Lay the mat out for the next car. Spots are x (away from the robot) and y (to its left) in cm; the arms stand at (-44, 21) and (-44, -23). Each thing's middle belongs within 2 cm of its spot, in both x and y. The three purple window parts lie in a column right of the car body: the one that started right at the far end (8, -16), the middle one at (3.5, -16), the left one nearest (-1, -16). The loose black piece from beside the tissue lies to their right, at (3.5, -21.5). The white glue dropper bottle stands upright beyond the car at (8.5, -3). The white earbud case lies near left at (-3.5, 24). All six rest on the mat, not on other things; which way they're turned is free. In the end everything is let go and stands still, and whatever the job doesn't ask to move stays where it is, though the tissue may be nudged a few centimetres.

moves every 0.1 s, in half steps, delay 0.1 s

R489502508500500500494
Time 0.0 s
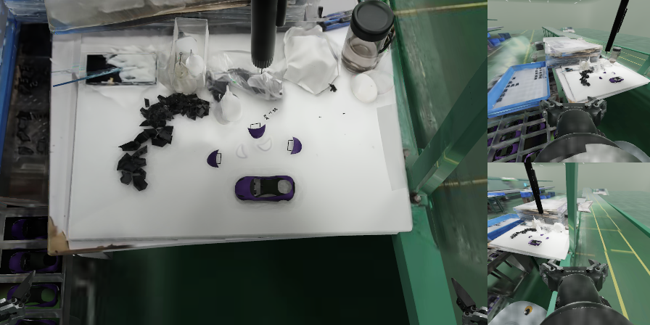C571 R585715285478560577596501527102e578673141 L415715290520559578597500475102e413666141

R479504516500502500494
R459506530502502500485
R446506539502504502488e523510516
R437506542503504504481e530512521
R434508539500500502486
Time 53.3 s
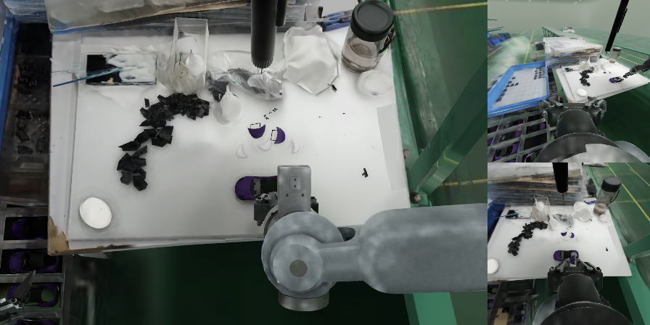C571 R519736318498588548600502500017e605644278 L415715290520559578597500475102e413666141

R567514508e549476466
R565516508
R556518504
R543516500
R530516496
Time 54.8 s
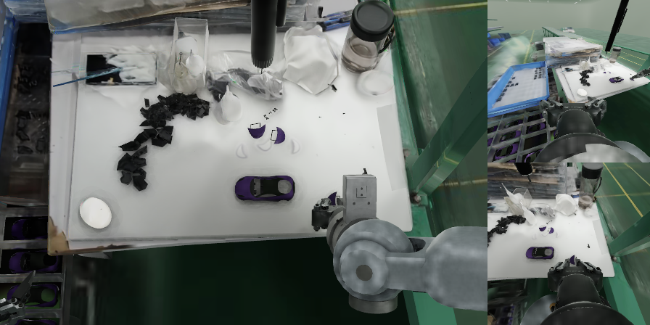C571 R537747317498588548600501501019e619642267 L415715290520559578597500475102e413666141

R504502501500502500510
R505502503
R502502502
hold
R503500504
R503500504
hold
R503502504
R503502504
R502502502
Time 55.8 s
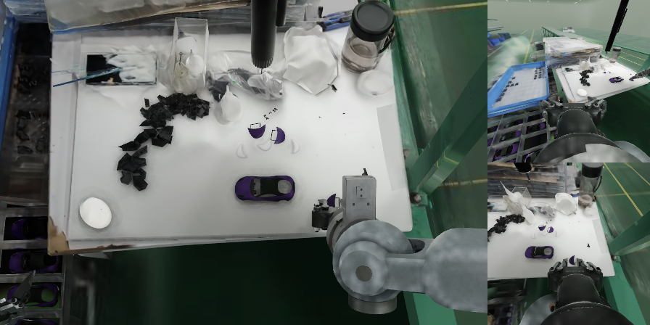C571 R538747318499588548600501500029e619643267 L415715290520559578597500475102e413666141

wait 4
R500488500
R500474500
R490458510
R480446522500504500500
R467458539500506502506
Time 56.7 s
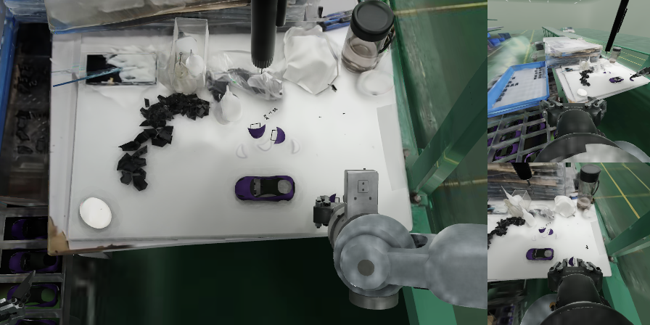C571 R537741319501588547600500498029e617642268 L415715290520559578597500475102e413666141

R452474548502506502506
R455490555502510500507
R453494556502510500500
R457498555502510500500
R462504548500510500500
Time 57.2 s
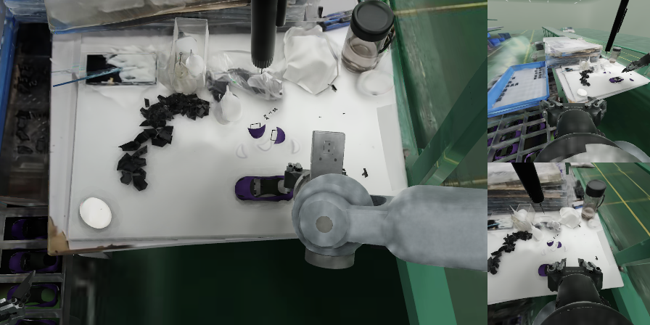C571 R527737330503588548600501491037e608643277 L415715290520559578597500475102e413666141

R475504531500506500500
R480504526500504500500
R480506522500506500500
R480506522
R483506517500504500500
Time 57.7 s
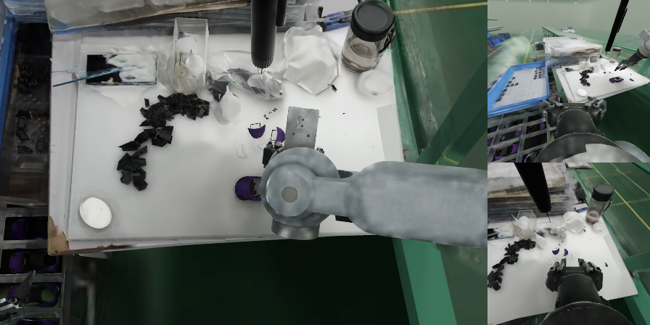C571 R520738339506588548599501486037e599645283 L415715290520559578597500475102e413666141

R488504514e477490517
R489502508e483484515
R494500509
R494500509500502500500
R492502512
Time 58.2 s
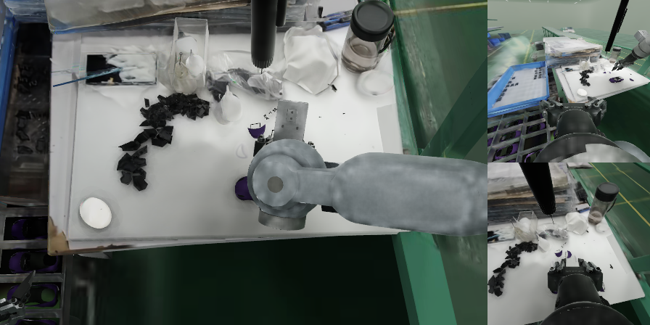C571 R518739341507588547599501484037e595644285 L415715290520559578597500475102e413666141

R490502512500502500500
R491500508e482484514
R494500503e488484510
R501496504
hold
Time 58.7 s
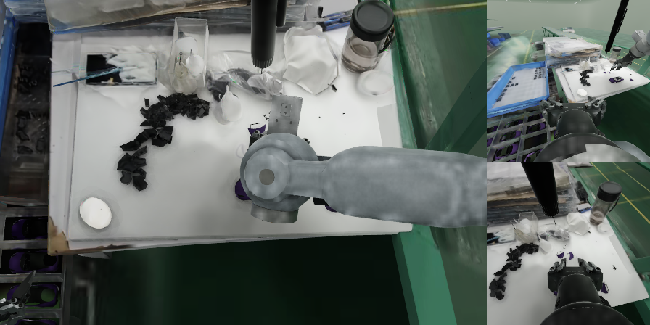C571 R516740343507588547598501483037e592643287 L415715290520559578597500475102e413666141

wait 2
R500510508
R501520516
R502532522500498498494
R504542520498498498494
R502528510498500500495
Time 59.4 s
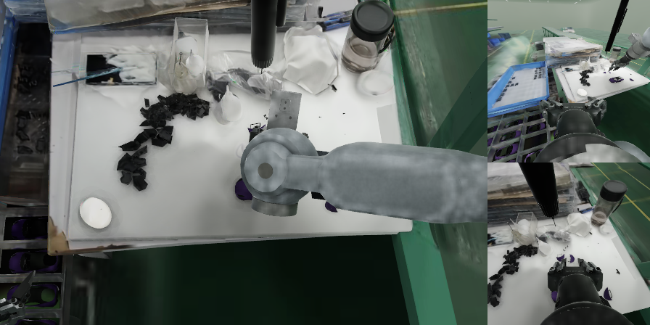C571 R516744346507588547599501484034e591644287 L415715290520559578597500475102e413666141

R504518501
R500516498
R502514498500500498494
R500506498500500498494
R500506498500500500488
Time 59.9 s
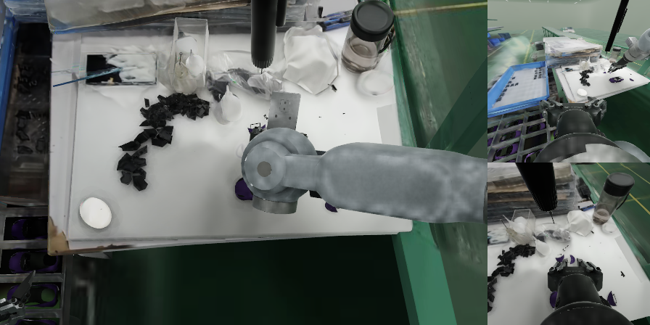C571 R516747347507588547599501484027e590646287 L415715290520559578597500475102e413666141

R502506498500500500488
R504506497498500500488
R503504495498500498490
R504504497500500498491
R504504497500500500495
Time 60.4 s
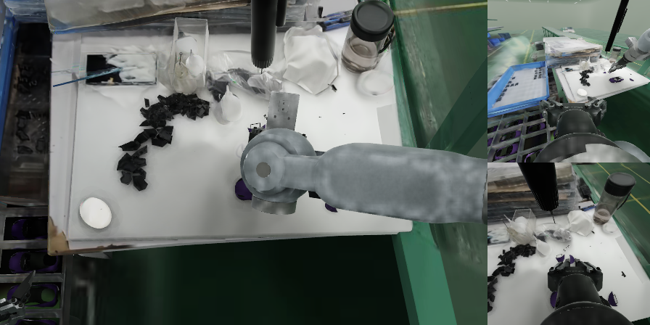C571 R516747347507588547599501484015e590646287 L415715290520559578597500475102e413666141

R504504497498500500495
R501498496498500500495
R501490496498500500504
R502476498
R500462500
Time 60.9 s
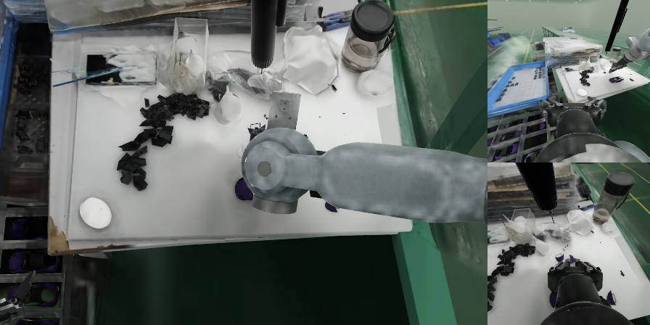C571 R517747347507588547599501484015e590645287 L415715290520559578597500475102e413666141

R498466500
R498476498
R500488498
R500494500
hold
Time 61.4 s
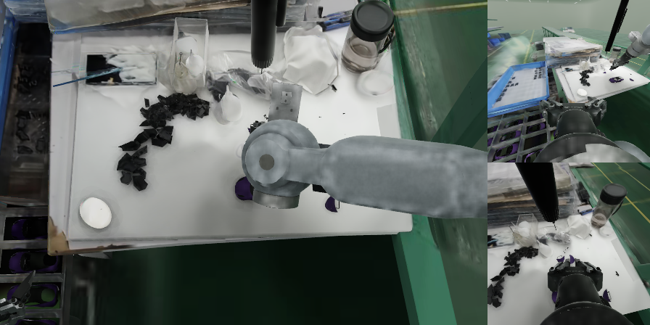C571 R517741347507588547599501484015e592642287 L415715290520559578597500475102e413666141

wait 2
R509498496
R519498492
R538498487
R550498484
R559498481
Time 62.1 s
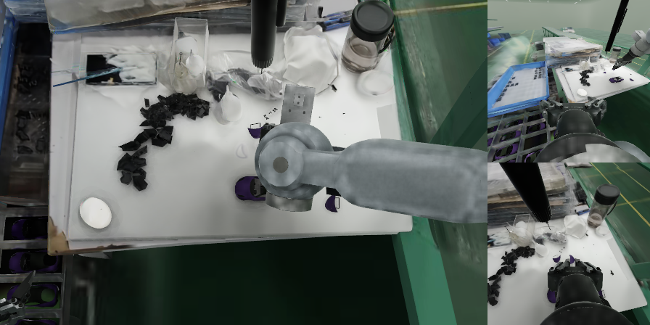C571 R522740345506588547599501484015e597641285 L415715290520559578597500475102e413666141

R559498479
R555502479
R548506483
R536506487
R523512492e519514482
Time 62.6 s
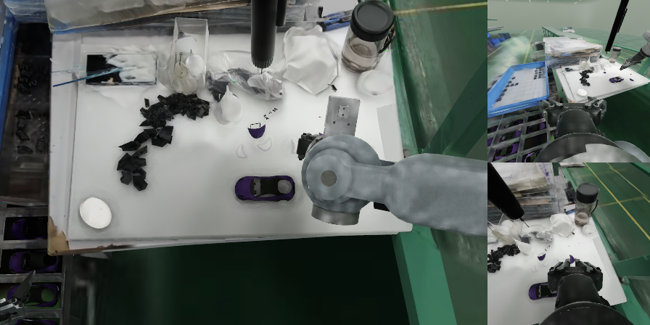C571 R536740341507588547599501483015e608639278 L415715290520559578597500475102e413666141

R515518493e510520488
R511524492
R509520494
R509516496
R511516496
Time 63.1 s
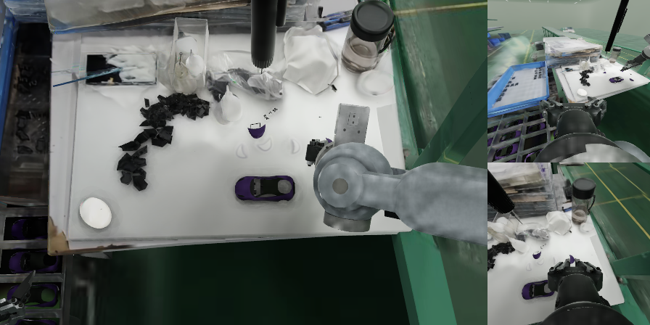C571 R538743340506588547599502484015e610641276 L415715290520559578597500475102e413666141

R508516499
R506518499
R506516499
R504512499500500498514
R502506500500500498513
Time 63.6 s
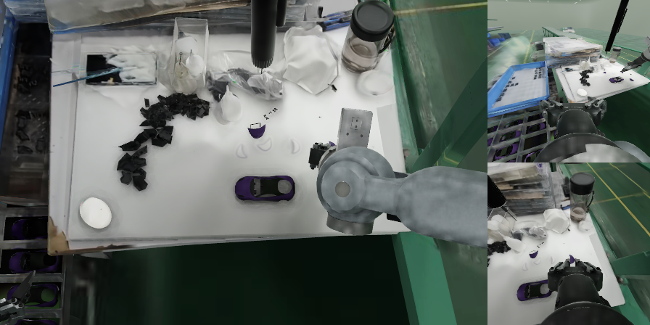C571 R540746340506588547599501484017e611642275 L415715290520559578597500475102e413666141

R500504500500500500509
R500504498
R502504498
R500504498
R500504500
R502504500
R502504498
R500504498
R502504498
R502504498
R502504498
R502504500
R502504500
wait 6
R500488500
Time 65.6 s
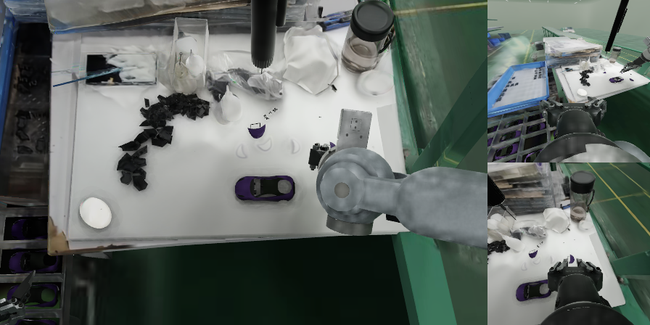C571 R540747340506588547599501484027e611642275 L415715290520559578597500475102e413666141

R500476500
R484458503500496500505
R467446508502490500505
R448458514502484500512
R433474513500480502510
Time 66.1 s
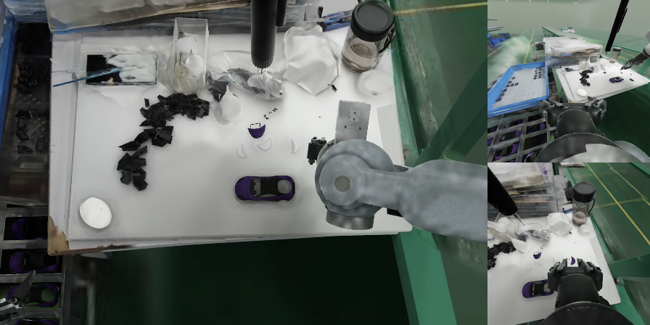C571 R536739341505588547599500490034e609640277 L415715290520559578597500475102e413666141

R430486515500478502513e473514517
R433490521500480500508e471520518
R432500515500480500507
R437504514500482500500
R461504509500488500500
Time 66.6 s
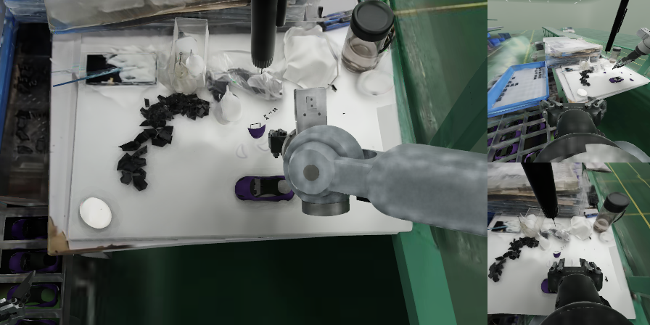C571 R519738345496588547600501508048e603641281 L415715290520559578597500475102e413666141

R469504508500490500500
R469504506500490500500
R469504506500490500500
R474504505500492500500e487514505
R481504506e490514502
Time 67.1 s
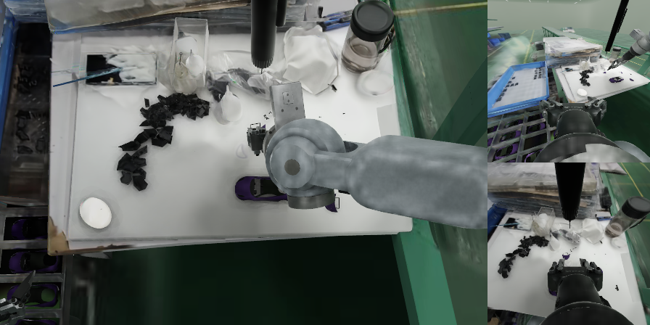C571 R512739346492588547599501515048e598642284 L415715290520559578597500475102e413666141

R486502503500496500500
R488500502
R486500503500496500500
R482500503
R484502503500494500500
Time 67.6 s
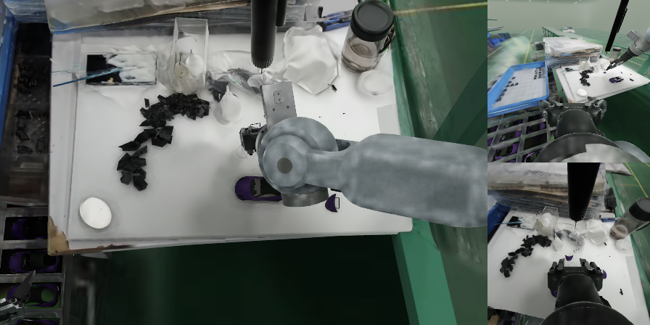C571 R509739347491588547598501518048e597644284 L415715290520559578597500475102e413666141

R488502500
R494500501
hold
hold
hold
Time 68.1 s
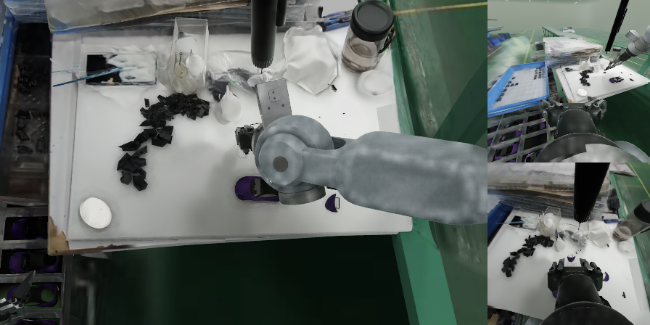C571 R507740348490588546598501521048e595644285 L415715290520559578597500475102e413666141

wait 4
R499510504
R498522511500498500500
R496534513500496500494
R498542513498496498494
R501534506498498498495
R502522502
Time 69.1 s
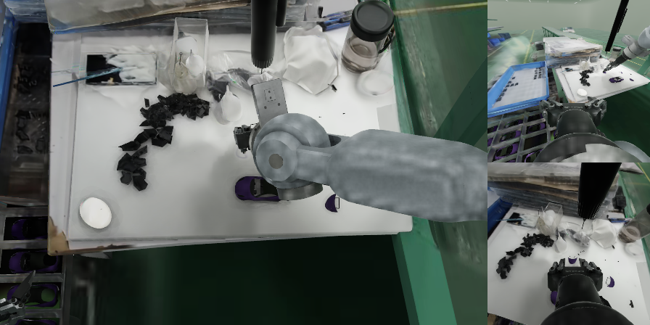C571 R506746351489588546597500523043e593646286 L415715290520559578597500475102e413666141

R502512498500500500488
R500506498500500500494e501512496
R502506498500502500488e501512496
R504506497500502500488
R504506497500500500488
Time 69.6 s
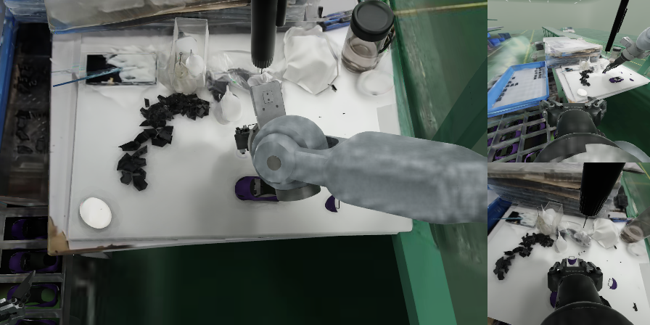C571 R505747351488588546597501523031e592648285 L415715290520559578597500475102e413666141

R504506497498500500488
R505506495498500500494
R506504497500500498494
R506498497500502498494
R503492495498500498504
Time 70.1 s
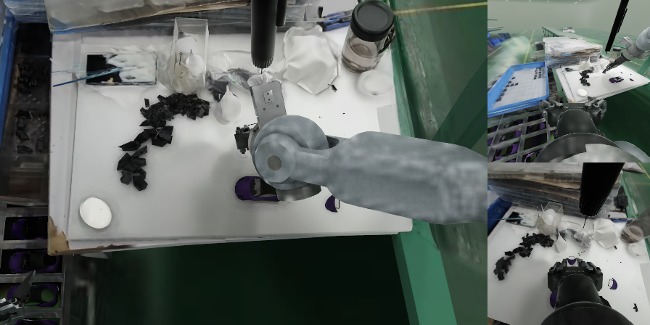C571 R506747351489588546597500523031e593647285 L415715290520559578597500475102e413666141

R501476496
R500462498
R500464502
R500474502
R500488500
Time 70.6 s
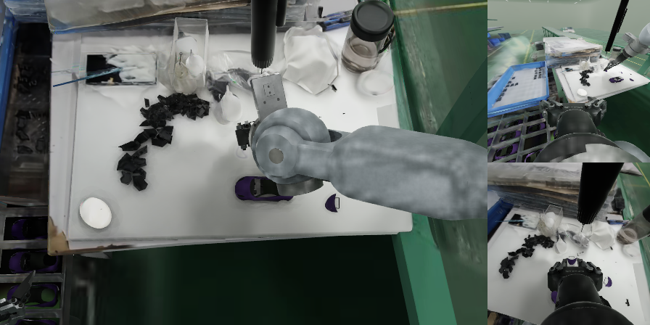C571 R506742350489589545597500524031e594645286 L415715290520559578597500475102e413666141

R500494500e505508495
Re505508495
hold
hold
hold
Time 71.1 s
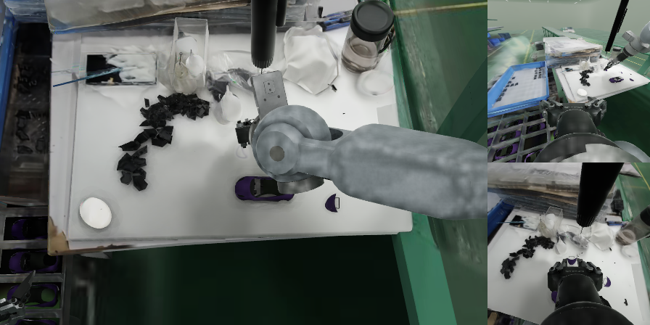C571 R506741351489588545597500523031e596645284 L415715290520559578597500475102e413666141

R513500492500502502500
R526500487500504502500
R547500477500508500500
R557500469500508500500
R560502460500508500500
R561502456500508500500e553512457
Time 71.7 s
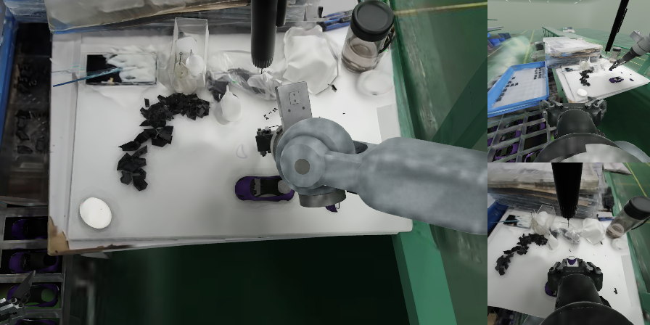C571 R518740345491588547599501517031e604645279 L415715290520559578597500475102e413666141

R556498453500508500500e553512455
R557496455498510500500
R551496458500508500500
R548498463500506500500
R535502469500504500500
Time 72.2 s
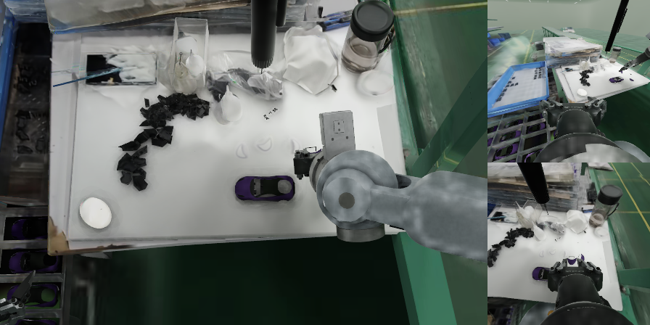C571 R531740336495588547599500511031e614646270 L415715290520559578597500475102e413666141

R527512479e521512474
R519520482e514516477
R517522485498502500500
R512514490
R511512492
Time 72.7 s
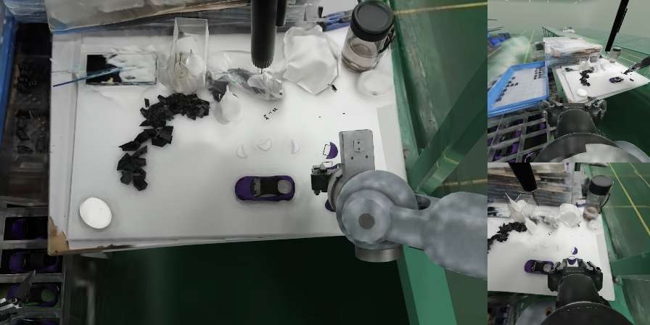C571 R537743331496588547600500509031e619647265 L415715290520559578597500475102e413666141

R509510492
R507512493
R503514495
R503516495
R504514497
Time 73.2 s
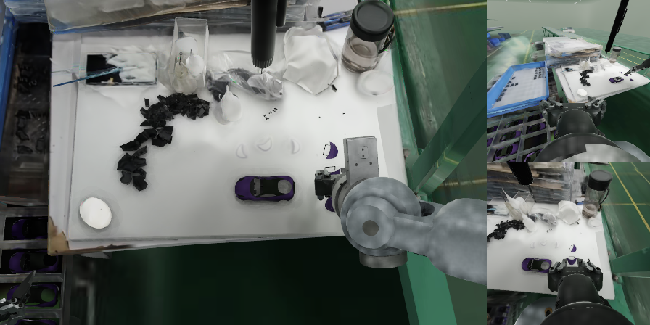C571 R538746330496588547600500509031e620648264 L415715290520559578597500475102e413666141

R504508499500502500514
R502504500500502500513
R502502500500500500509
hold
hold
